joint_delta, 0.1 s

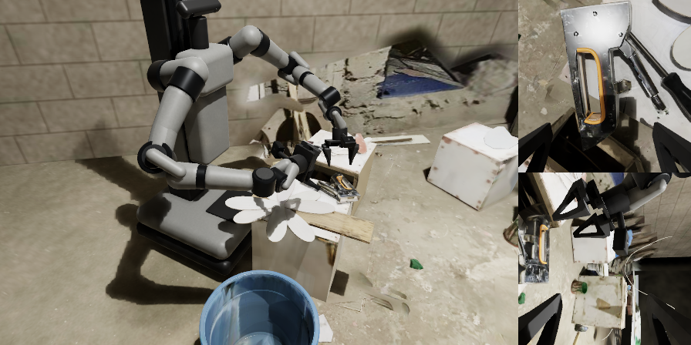R joints -13 51 -24 -111 -38 -48 -15, 470 -29 545, 22 95 -22, 19 18 97, 67. L joints -29 56 -39 -115 23 56 -33, 504 184 418, 23 -30 -92, -82 -57 -2, 81. Torso joints 200. Base. Camera 722 -851 1064, -40 72 -56, 88 48 0

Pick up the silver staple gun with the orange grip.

R505479510519475471529501 L510475526500535549547501 B500500500
